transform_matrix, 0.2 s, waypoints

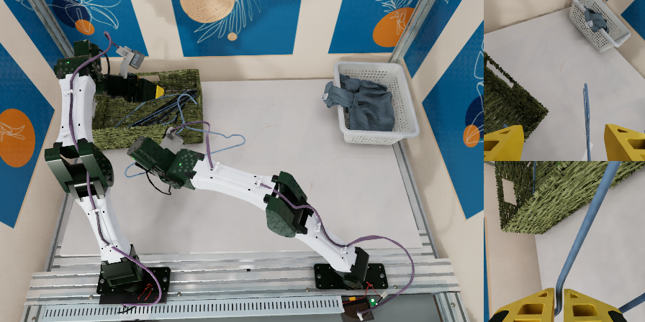R 308 259 185, 61 50 -62, -18 -67 -72, 4. L 468 236 291, 30 -83 -47, -69 -53 50, 53. Camera -167 -5 971, 50 0 -87, -2 -100 -1
right matrix: 0.774 -0.179 0.607 0.308 -0.547 -0.671 0.500 0.259 0.318 -0.719 -0.618 0.185; gripper: 0.004
left matrix: 0.660 -0.690 0.297 0.468 -0.176 -0.527 -0.832 0.236 0.730 0.497 -0.469 0.291; gripper: 0.053

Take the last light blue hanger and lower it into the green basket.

right matrix: 0.755 -0.151 0.638 0.315 -0.571 -0.630 0.526 0.262 0.323 -0.762 -0.562 0.207; gripper: 0.000
left matrix: 0.669 -0.685 0.288 0.465 -0.167 -0.517 -0.840 0.233 0.724 0.514 -0.460 0.293; gripper: 0.054
